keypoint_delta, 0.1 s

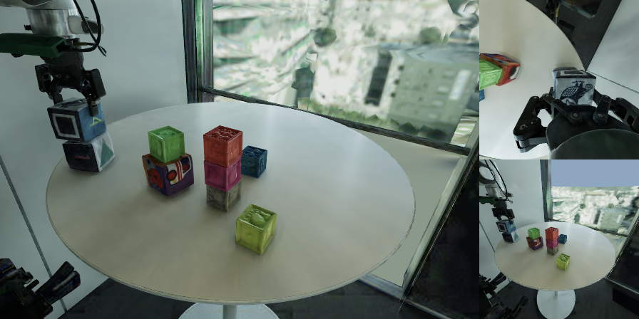R -369 249 637, 0 100 -1, -97 0 23, 87. Camera 386, 2 49 87, 100 -4 0

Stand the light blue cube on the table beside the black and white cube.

R500503502504500499496500502
